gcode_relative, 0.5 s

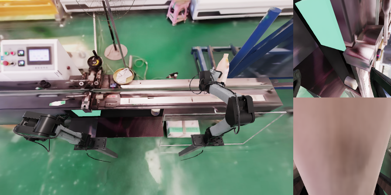R 358 -508 170, 37 -83 -41, -68 -55 48, 77. L 156 582 49, 74 -26 -61, 55 -28 79, 97. Camera -179 20 957, 49 -1 -87, -3 -100 0

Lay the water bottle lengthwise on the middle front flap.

T1 G91 G1 X15.4 Y56.9 Z-0.5 A-0.3 B5.8 C8.2 S36.9
T2 G91 G1 X0.0 Y0.0 Z0.0 A0.0 B0.0 C0.0 S98.2
